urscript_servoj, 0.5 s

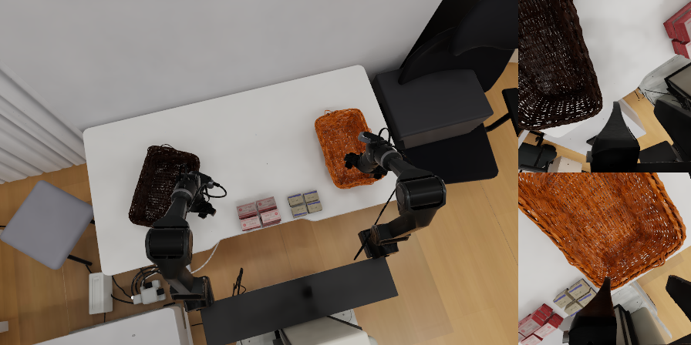R joints -5 91 -36 0 36 29, 236 -330 168, 4 -2 -100, -61 -80 -1, 71. L joints -14 100 -50 3 52 21, 242 247 165, -16 9 -98, -65 -76 4, 48. Camera -56 113 1428, 28 -8 -96, -26 -97 0
servoj([-0.0951, 1.5796, -0.6356, 0.0028, 0.6202, 0.5053]) # right
rq_move(74) # right
servoj([-0.2516, 1.7404, -0.8770, 0.0470, 0.9044, 0.3643]) # left
rq_move(133) # left

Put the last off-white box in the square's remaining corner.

halt
